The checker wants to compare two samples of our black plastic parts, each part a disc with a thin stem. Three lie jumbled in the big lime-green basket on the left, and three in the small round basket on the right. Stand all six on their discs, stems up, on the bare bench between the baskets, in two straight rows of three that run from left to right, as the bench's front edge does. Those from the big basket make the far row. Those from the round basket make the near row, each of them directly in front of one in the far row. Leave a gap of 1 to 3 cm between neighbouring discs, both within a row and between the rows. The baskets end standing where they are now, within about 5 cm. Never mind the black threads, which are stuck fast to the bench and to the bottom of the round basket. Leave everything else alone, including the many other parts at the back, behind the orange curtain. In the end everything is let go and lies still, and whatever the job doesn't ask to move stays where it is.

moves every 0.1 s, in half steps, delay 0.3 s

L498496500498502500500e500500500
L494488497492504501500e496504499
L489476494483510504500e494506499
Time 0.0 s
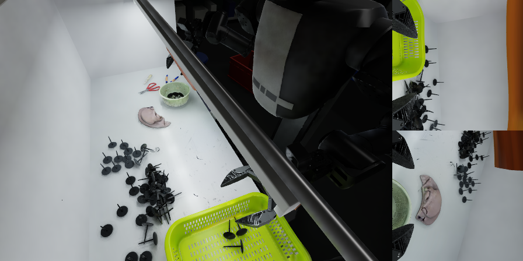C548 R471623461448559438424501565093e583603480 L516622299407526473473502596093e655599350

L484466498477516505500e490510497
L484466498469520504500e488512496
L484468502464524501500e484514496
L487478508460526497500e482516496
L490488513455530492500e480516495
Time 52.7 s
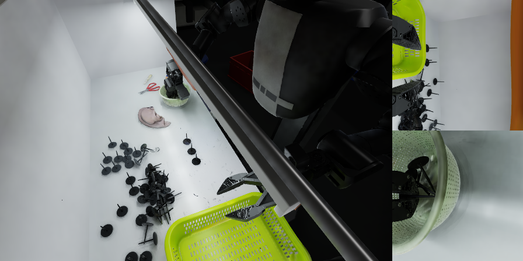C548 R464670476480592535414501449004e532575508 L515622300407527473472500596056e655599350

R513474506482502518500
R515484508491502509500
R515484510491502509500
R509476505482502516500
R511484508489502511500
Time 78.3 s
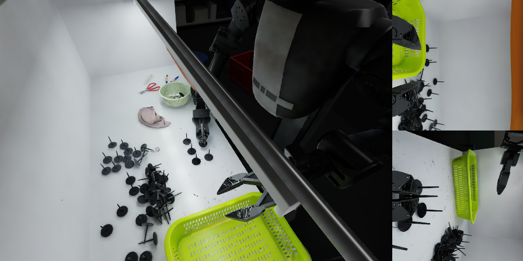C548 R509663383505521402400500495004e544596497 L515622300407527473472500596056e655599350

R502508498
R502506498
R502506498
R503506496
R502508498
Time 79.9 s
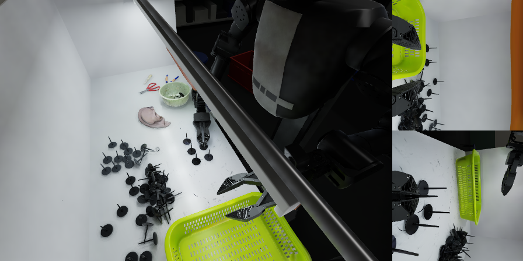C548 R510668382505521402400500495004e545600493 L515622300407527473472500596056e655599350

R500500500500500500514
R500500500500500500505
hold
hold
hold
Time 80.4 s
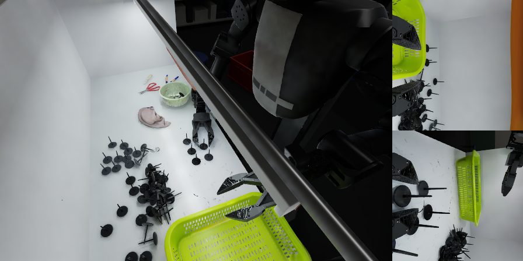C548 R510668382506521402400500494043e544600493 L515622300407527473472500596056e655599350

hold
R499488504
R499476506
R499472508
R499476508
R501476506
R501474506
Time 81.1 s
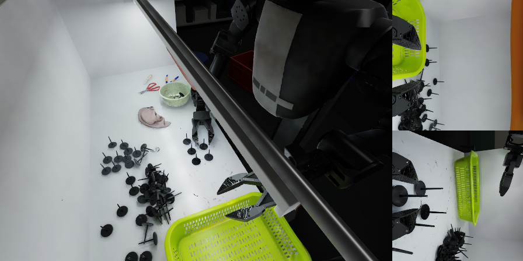C548 R509665383506521402400500493044e544598495 L515622300407527473472500596056e655599350

R499470504
R499470504
R499470504
R501472504
R501476504
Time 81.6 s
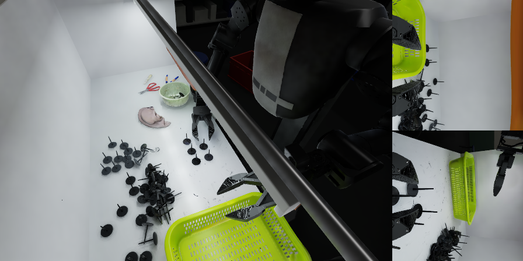C548 R509657384506521402400500494044e542592500 L515622300407527473472500596056e655599350

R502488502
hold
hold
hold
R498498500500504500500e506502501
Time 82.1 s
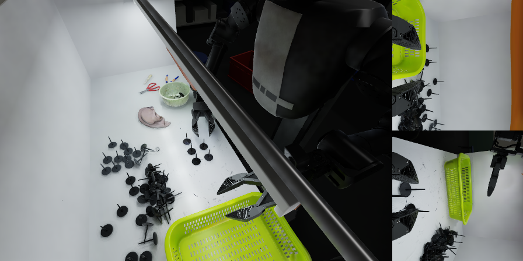C548 R509653384506521402400500493044e542589503 L515622300407527473472500596056e655599350

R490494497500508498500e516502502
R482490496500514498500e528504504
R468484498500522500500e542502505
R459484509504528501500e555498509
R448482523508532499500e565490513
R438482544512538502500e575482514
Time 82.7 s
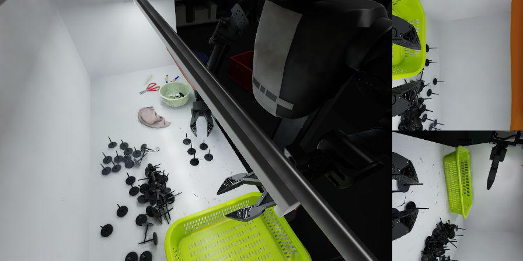C548 R506651384499521402400500502044e546588504 L515622300407527473472500596056e655599350

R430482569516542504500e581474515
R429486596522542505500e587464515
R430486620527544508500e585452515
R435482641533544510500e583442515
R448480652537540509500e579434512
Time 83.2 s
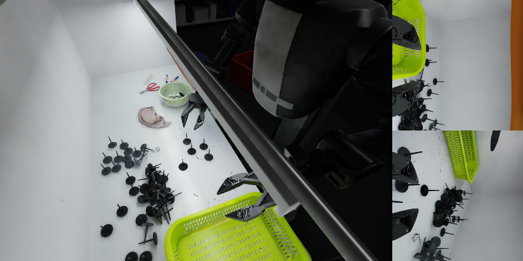C548 R489648397464534413407496537044e565583507 L515622300407527473472500596056e655599350

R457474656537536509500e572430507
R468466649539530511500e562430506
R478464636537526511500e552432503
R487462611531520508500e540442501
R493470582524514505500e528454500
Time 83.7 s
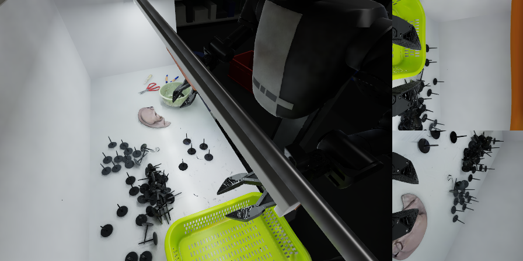C548 R476644432436551442425475561044e582570510 L515622300407527473472500596056e655599350

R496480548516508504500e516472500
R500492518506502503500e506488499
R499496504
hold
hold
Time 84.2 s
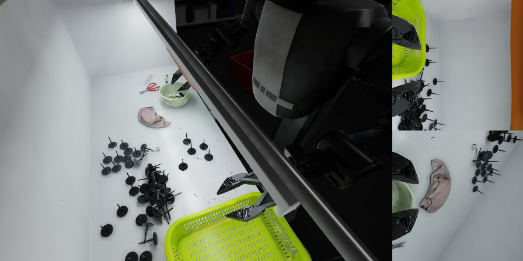C548 R473637453426557464436457563044e590559510 L515622300407527473472500596056e655599350

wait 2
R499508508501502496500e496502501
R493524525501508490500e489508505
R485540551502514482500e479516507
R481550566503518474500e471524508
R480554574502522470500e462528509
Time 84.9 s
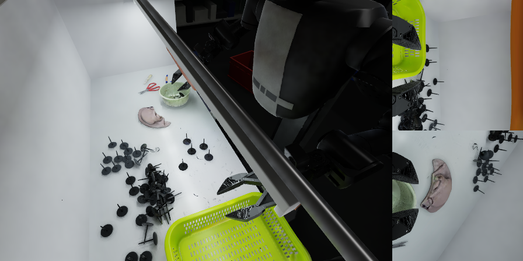C548 R473639455427559465436458564044e590559510 L515622300407527473472500596056e655599350

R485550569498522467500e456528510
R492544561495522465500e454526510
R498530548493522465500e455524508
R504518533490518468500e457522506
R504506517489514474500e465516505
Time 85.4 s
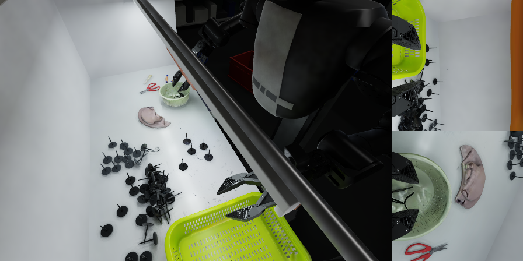C548 R472654472442578477439477576044e582564512 L515622300407527473472500596056e655599350

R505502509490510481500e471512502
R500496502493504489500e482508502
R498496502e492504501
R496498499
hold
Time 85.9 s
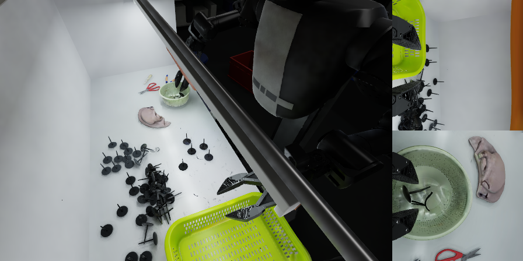C548 R475658478461589476447500585044e573569514 L515622300407527473472500596056e655599350

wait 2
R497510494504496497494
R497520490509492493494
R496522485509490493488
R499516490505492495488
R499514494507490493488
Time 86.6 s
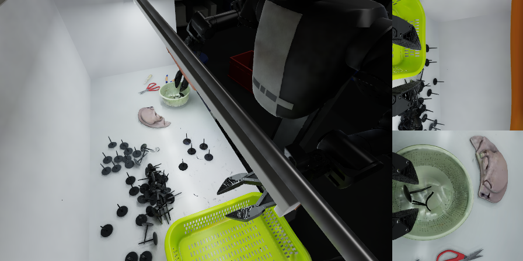C548 R475659478464590478445499584042e570569514 L515622300407527473472500596056e655599350

R501518496509488491488
R499510496507492495488
R500510498507494493489
R501514496507490493493
R497510494507492495500
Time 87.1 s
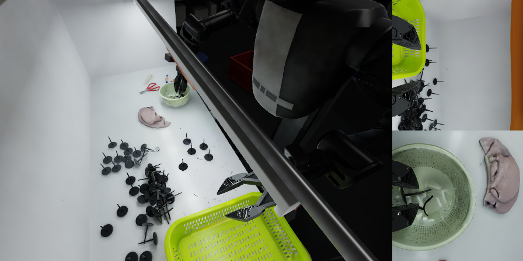C548 R474663476471594481438497578024e560568516 L515622300407527473472500596056e655599350

R503512496507492493500
R501510496509488491500
R502510498509488491500
R501510496507490493500
R502510498507490491500
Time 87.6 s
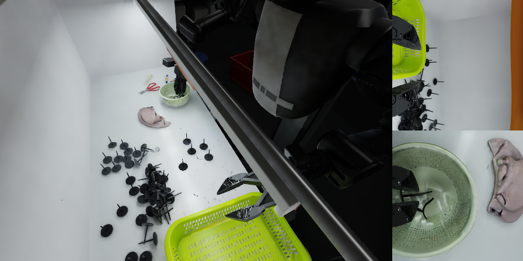C548 R475667476480597486431496573015e550566516 L515622300407527473472500596056e655599350

R502508498507490493500
R500508498507492495500
R502506498504496497500
R500504500504496497500
R502506500504496497500
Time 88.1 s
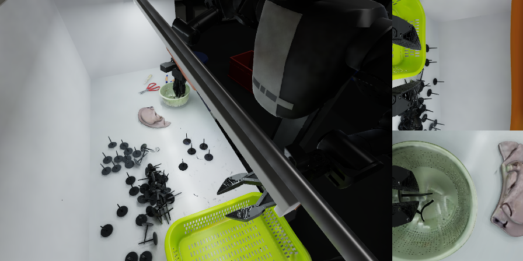C548 R475669475486599490425496567015e541563516 L515622300407527473472500596056e655599350

R502508500504496497500
R504508501504496497500
R502508502504494497500
R502508502505494495500
R502508500505496495500
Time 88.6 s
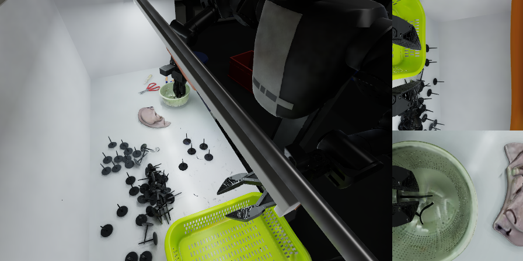C548 R476670475490599493423496564015e536562515 L515622300407527473472500596056e655599350

R500506498504496497500
R500504500
hold
hold
hold
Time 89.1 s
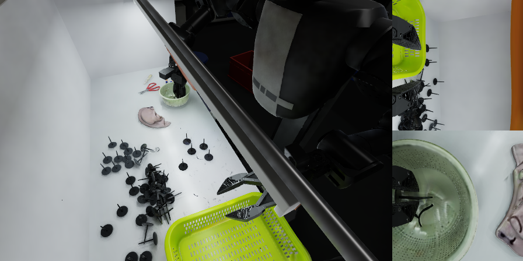C548 R476672475494600497420497560015e530560514 L515622300407527473472500596056e655599350

hold
R498500500500500500494
R498500500500500500494
R500500500500500500492
R500500500500500500493
R500500500500500500495
hold
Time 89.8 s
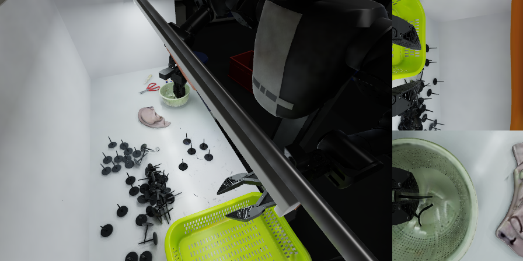C548 R476672475494600497420497560010e530560514 L515622300407527473472500596056e655599350

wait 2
R500488500493508507504
R500476500486516512500
R506484503491512507500
R503488504491510509500
R500484502488514513500
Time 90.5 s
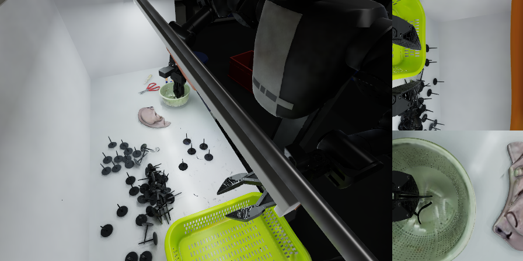C548 R475670475490599494423496563004e534562515 L515622300407527473472500596056e655599350

R505484507486518512500
R499482504486516514500
R503482506489516511500
R503482506489514509500
R497480506489514511500
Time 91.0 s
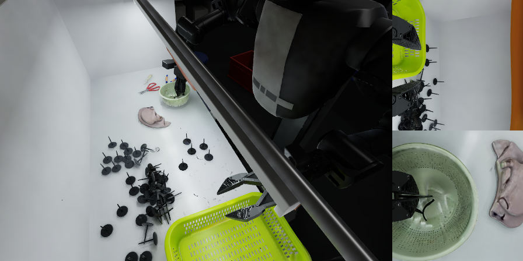C548 R475666475478597485432496573004e551566516 L515622300407527473472500596056e655599350

R501482508489514511500
R501478508489512511500
R500474512491512509500
R498472514493512509500
R499482506495506505500
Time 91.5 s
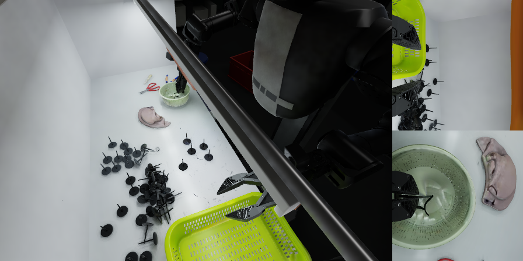C548 R475662476467592479442498581004e565569515 L515622300407527473472500596056e655599350

R504494503
hold
hold
hold
hold
